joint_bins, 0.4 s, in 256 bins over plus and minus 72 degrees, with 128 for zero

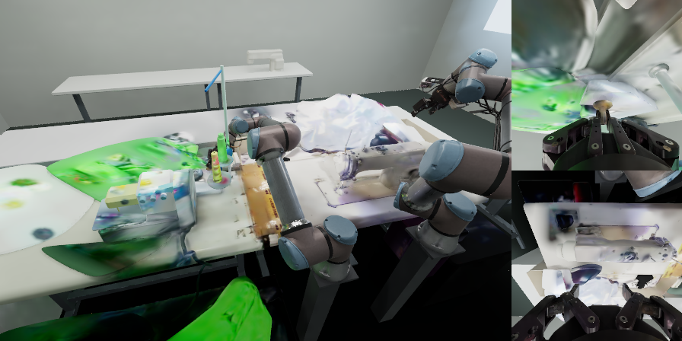R joints 45 -127 112 -95 -71 -41, 372 -311 571, 47 -1 -88, 1 100 0, 87. L joints 96 -31 48 -80 -45 -126, 698 653 213, -41 67 -62, -85 -53 -1, 13. Camera -459 662 1048, 77 -19 -61, -24 -97 0

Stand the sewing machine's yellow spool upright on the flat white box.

128 128 128 128 128 128 254 128 128 128 128 128 128 0
